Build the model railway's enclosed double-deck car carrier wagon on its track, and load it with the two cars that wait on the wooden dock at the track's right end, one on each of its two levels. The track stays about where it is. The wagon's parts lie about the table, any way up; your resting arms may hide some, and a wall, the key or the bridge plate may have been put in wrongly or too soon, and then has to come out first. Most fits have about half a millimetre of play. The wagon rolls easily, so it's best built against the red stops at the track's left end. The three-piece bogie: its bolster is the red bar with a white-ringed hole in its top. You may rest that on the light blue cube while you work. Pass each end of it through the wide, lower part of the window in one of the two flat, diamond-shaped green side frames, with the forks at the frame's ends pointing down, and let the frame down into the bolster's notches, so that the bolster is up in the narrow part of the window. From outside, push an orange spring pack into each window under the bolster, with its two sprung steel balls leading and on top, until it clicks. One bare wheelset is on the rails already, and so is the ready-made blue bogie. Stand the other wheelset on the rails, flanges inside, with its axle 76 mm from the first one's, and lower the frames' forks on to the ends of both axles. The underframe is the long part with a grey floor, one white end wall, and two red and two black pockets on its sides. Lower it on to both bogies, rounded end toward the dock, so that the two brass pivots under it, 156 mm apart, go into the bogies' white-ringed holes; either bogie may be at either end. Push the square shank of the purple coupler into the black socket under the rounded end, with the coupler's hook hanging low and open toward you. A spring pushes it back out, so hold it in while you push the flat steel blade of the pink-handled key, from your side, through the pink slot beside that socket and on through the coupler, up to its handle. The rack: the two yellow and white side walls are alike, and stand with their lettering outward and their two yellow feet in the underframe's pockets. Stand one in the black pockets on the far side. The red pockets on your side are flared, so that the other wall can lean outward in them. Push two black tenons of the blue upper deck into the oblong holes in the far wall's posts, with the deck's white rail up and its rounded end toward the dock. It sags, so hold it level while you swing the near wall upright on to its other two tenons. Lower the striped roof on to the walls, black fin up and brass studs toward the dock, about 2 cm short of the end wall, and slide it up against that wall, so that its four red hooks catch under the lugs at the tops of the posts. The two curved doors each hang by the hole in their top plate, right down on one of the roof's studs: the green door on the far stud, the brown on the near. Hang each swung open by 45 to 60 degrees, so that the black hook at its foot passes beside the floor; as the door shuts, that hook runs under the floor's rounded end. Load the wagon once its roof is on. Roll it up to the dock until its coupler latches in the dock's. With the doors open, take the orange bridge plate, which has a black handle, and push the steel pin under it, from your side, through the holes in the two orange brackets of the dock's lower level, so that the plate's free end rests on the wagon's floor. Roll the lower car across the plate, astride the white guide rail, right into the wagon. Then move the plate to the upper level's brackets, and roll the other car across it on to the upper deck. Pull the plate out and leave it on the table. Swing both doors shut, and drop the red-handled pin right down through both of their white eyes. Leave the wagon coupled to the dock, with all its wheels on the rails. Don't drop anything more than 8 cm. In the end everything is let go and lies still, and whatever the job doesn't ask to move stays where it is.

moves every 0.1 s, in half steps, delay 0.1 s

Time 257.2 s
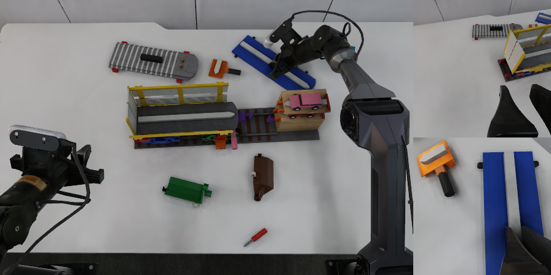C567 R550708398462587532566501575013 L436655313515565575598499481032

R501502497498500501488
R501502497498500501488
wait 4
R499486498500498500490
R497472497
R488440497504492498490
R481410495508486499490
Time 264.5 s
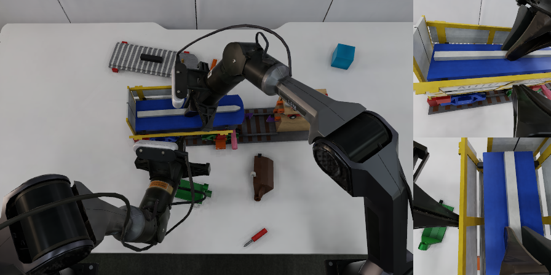C567 R489678344452587496495502600014 L485679326524539589597480483000

L501510497
L501510497
L502510495
L500506496
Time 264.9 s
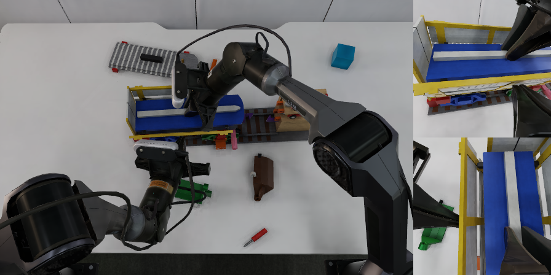C567 R489678344452587496495502600014 L485679326524539589597481483000

L499504498
L499504498
L498504496
L498504496
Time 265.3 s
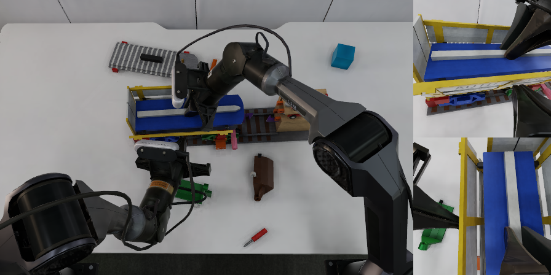C567 R489678344452587496495502600014 L486680326524539589596481482000

L497502499
L497502499
L497502499
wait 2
R498506501
R494510501
R492512501
R489516500501502502490
R487520501
R487524499
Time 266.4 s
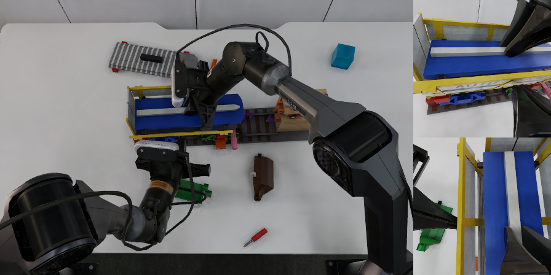C567 R488678345451587497495501600014 L486680326524540588596481482000

R489524494
R490520493
R492516492
R493516494
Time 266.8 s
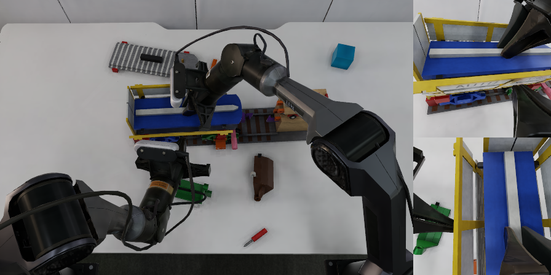C567 R487679346451587498496500600014 L486680326524540588596481482000

R493516494
R493514494
R495512493
R498510495
R501506497
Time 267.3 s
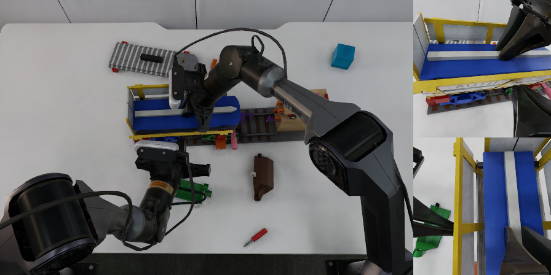C567 R487680345451587498496501600014 L486680326524540588596481482000

R501504497
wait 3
R501502502
R500504504
R500502504
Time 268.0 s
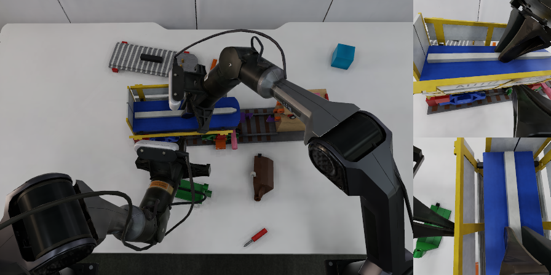C567 R487681345451587497496501600014 L486680326524540588596481482000

R500500504
R500496504
R501496506
R500496504
R501496506
R502496504
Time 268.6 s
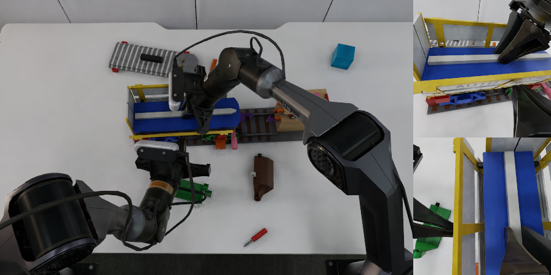C567 R486682345451587497496501600014 L486680326524540588596481482000

R502496504
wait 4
R501500502498500501490
R501498506
hold
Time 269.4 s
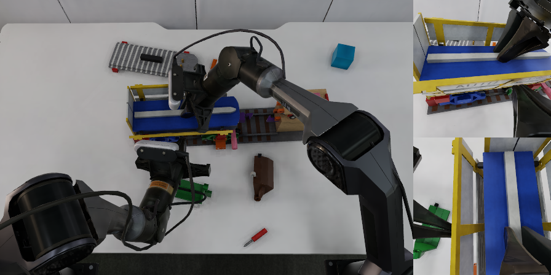C567 R486681345451587497496501600014 L486680326524540588596481482000

hold
hold
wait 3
R500500504
R500500511
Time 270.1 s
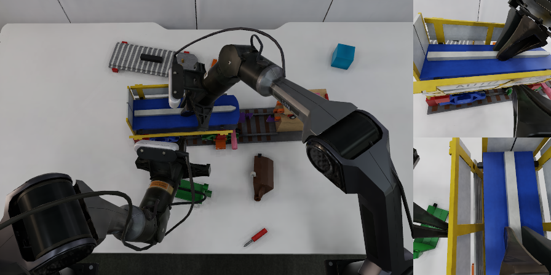C567 R486681346450587497496501600014 L486680326524540588596481482000

R500498509
R499498512
R499498513
R499498513
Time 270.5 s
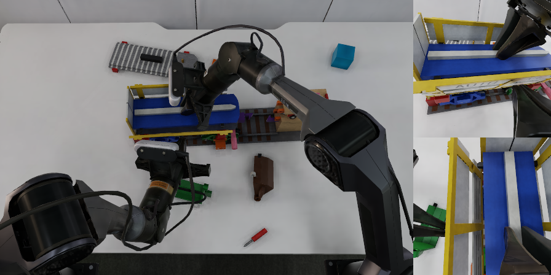C567 R486681347450587496495502600014 L486680326524540588596481482000

R500500511
R502500510
R502500510
R502500510
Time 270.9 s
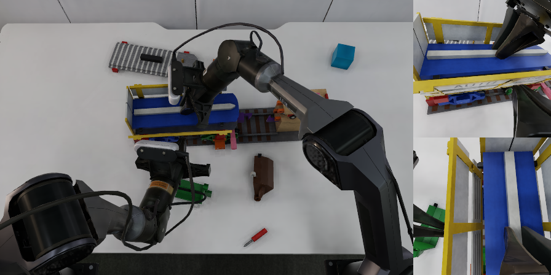C567 R486681347450587495495503600014 L486680326524540588596481482000

R502500510
R502500510
R501500508
R501500508
R501500508
R501500506
R500500504
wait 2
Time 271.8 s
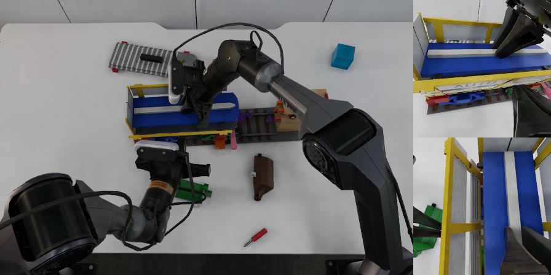C567 R486681348450587496495502600014 L486680326524540588596481482000

hold
R499500498 L500498504
R499500494 L499494512
R499502494 L499494512
R499502494 L503490512
R499500492 L506486515
R499500492 L508486514502502499500
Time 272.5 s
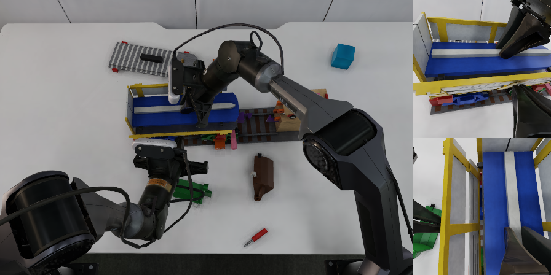C567 R486681348450587496496502600014 L484680327523541588597481483000

R499502492 L509486516
R499500494 L513484519
R499500494 L513482519
R499500494 L513482519
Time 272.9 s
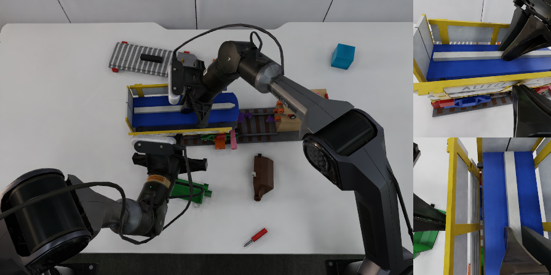C567 R486681348450587497496501600014 L483680329523542588597482484000

R499500494 L513482520
R500500496 L513482519
R500500496 L513482520
R500500496 L513484520
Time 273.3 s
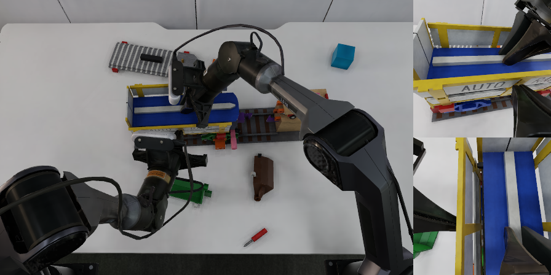C567 R486681348450587497496501600014 L483680331522542588597482484000

L513484519
L513484519
L512484521
L513484519
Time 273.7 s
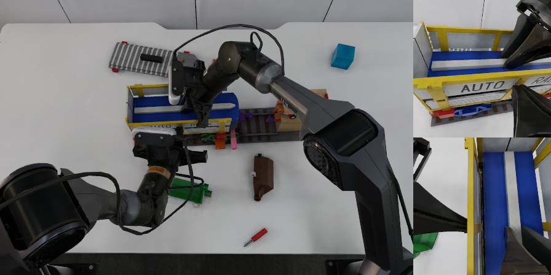C567 R486681348450587497496501600014 L483679333523542588597482484000

L513484514
L512484512
L511484510
L513484510
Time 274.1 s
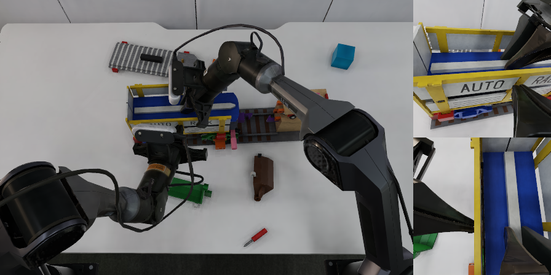C567 R486681348450587497496501600014 L484679334523542588597482484000

L510486507
L506490504
L503496503
hold
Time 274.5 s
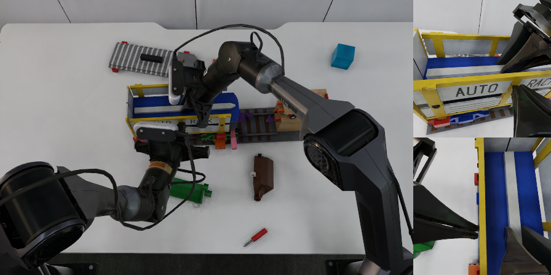C567 R486681348450587497496501600014 L485678335524541588597481482000

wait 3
L500500496
L500500489
L498498481
L495496474
L494498476
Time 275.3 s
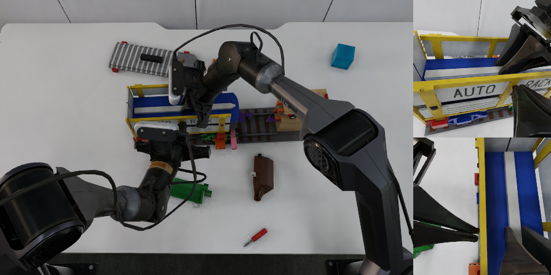C567 R486681348450587497496501600014 L486677335525540588596480482000

L489500474
L487500475
L489498474
L488500479
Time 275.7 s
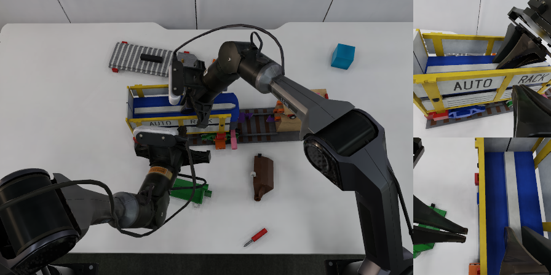C567 R486681348450587497496501600014 L486676332525540588596480482000

L488500479
L488498479
L488498477
L487500481
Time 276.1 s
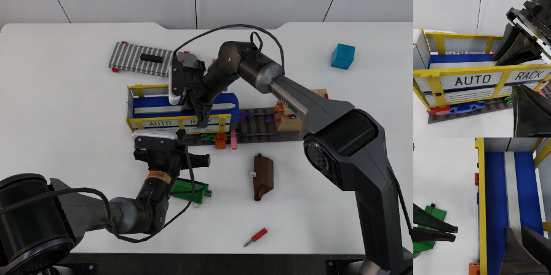C567 R486681348450587497496501600014 L485675329525540588596480482000

L488502488
L490504491
L490504491
L490504493
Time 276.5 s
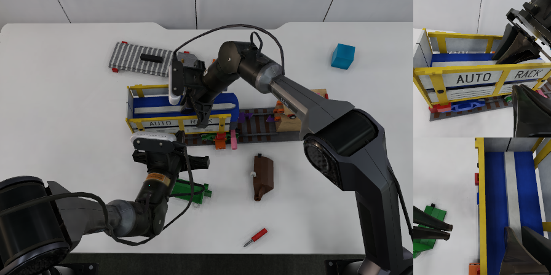C567 R486681348450587497496501600014 L485675328524540588596480482000

L490504493
L493502494
L496500495
hold
